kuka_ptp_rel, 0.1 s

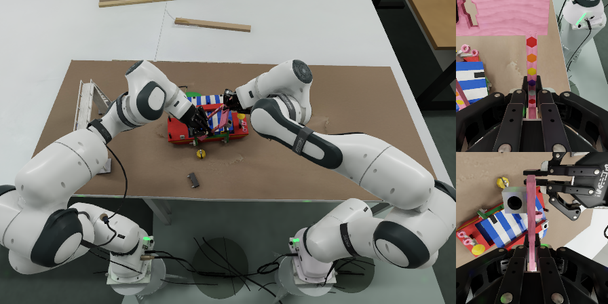R joints 38 -26 -1 -132 23 137 -142, 396 -14 334, 25 56 -79, 15 79 60, 9. L joints -22 -25 -8 -135 -44 113 84, 331 48 270, -14 -61 -78, -99 12 9, 11. Camera -189 -7 1126, 46 -1 -89, 0 -100 2

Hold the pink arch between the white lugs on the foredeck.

R: PTP_REL {A1 0.04, A2 0.10, A3 -0.01, A4 0.02, A5 0.06, A6 0.17, A7 -0.07}
R: GRIP(0.3)
L: PTP_REL {A1 -0.02, A2 0.00, A3 0.01, A4 0.07, A5 -0.08, A6 0.03, A7 0.08}
L: GRIP(24.4)
